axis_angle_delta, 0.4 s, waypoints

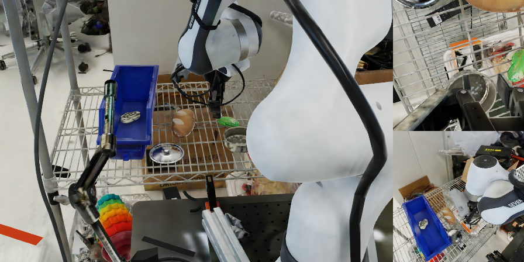R 597 113 115, 19 -4 -98, 96 -18 19, 36. Camera -456 200 713, 85 -3 -53, -3 -100 0

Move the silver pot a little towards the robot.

position: -5.5 -4.5 -1.0; rotation: 0.02 -0.04 1.00 0.7; gripper: 3.6
